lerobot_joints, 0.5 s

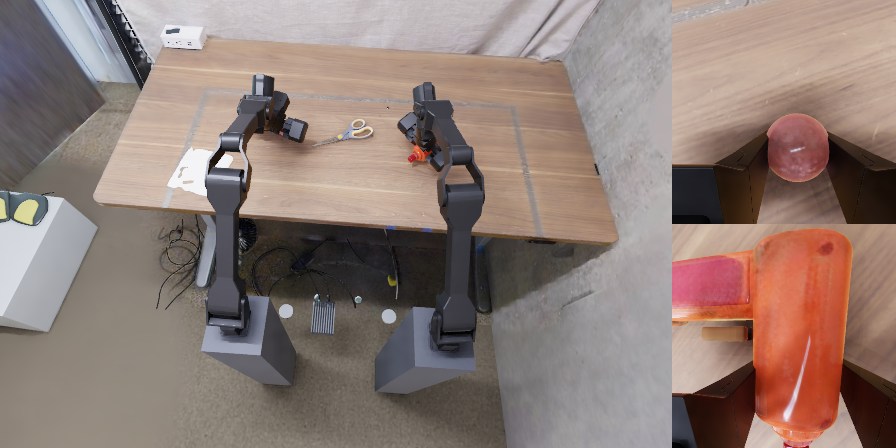R joints 7 138 119 -54 13 56, 537 -222 32, 31 -19 -93, -76 -64 -12, 45. L joints -1 138 112 -30 11 15, 595 207 30, 55 -20 -81, -33 -94 0, 33. Camera -194 10 908, 47 2 -88, 7 -100 2
{"right_j1.pos": 7.0, "right_j2.pos": 138.4, "right_j3.pos": 119.4, "right_j4.pos": -54.2, "right_j5.pos": 13.1, "right_j6.pos": 56.2, "right_grip.pos": 52, "left_j1.pos": -1.2, "left_j2.pos": 138.0, "left_j3.pos": 111.9, "left_j4.pos": -29.6, "left_j5.pos": 10.8, "left_j6.pos": 14.8, "left_grip.pos": 38}

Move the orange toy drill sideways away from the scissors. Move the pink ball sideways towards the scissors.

{"right_j1.pos": 7.0, "right_j2.pos": 138.7, "right_j3.pos": 119.1, "right_j4.pos": -53.6, "right_j5.pos": 13.1, "right_j6.pos": 56.2, "right_grip.pos": 0, "left_j1.pos": -1.3, "left_j2.pos": 138.0, "left_j3.pos": 111.2, "left_j4.pos": -28.9, "left_j5.pos": 10.8, "left_j6.pos": 14.8, "left_grip.pos": 34}
